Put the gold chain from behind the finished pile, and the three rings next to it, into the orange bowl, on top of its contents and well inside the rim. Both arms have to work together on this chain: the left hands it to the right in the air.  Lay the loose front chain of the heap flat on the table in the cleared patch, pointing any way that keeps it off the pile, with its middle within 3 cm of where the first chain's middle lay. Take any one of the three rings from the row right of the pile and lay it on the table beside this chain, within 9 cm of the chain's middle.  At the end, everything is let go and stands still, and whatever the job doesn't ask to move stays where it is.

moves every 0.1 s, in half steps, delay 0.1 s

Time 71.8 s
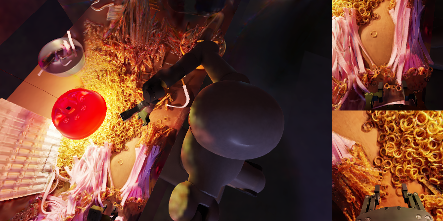C570 R464726313465591476443500582041e544666384 L438712210513582556598499479035e499623157

R465506439502496499500e428484471
R461502444
R461502440500496500500
R462504439
R461504440500498500500e435472460
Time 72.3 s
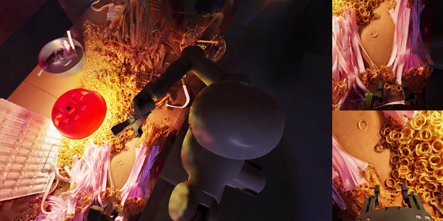C570 R456727299467591475441501581041e529665376 L438712210513582556598499479035e499623157

R462504439503496501500e436460457
R458506446504496502500
R462512441
R464520442e453484447
R467526443502498499500e454480444
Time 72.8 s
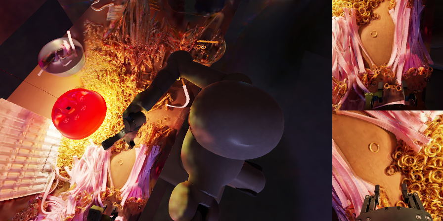C570 R446730281467591474440502580041e514662362 L438712210513582556598499479035e499623157

R463528452
R464532449
R473538453
R480536460e479502454
R484530470e484496463
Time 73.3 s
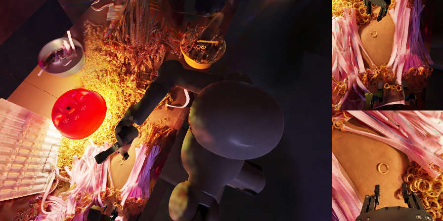C570 R438738269468591474439501579041e506661349 L438712210513582556598499479035e499623157

R487516487
R489512490
R490514487
R493516485
R495514489
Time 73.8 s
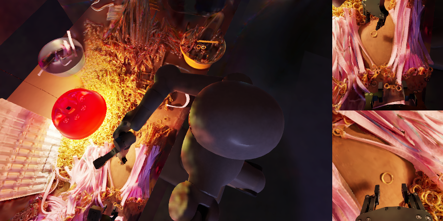C570 R435741265468591475439500579041e504662343 L438712210513582556598499479035e499623157

R495512491
R495512491
R496512490
R495512489
R498508492
